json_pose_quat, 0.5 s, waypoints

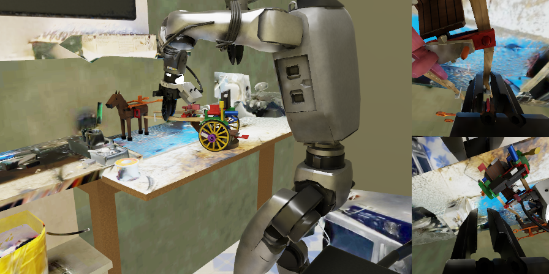R 233 -41 234, -3 -1 -100, 27 96 -2, 14. L 339 132 83, 20 4 -98, -21 98 0, 10. Camera -363 749 302, 64 -71 -29, -74 -67 0
{"right": {"position": [0.233, -0.041, 0.234], "rotation": [0.012, -0.135, -0.991, 0.009], "gripper": 0.014}, "left": {"position": [0.339, 0.132, 0.083], "rotation": [0.103, -0.103, 0.989, 0.009], "gripper": 0.010}}

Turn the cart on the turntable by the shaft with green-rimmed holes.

{"right": {"rotation": [0.011, -0.134, -0.991, 0.009]}, "left": {"position": [0.316, 0.150, 0.083], "rotation": [0.080, -0.205, 0.975, 0.010]}}
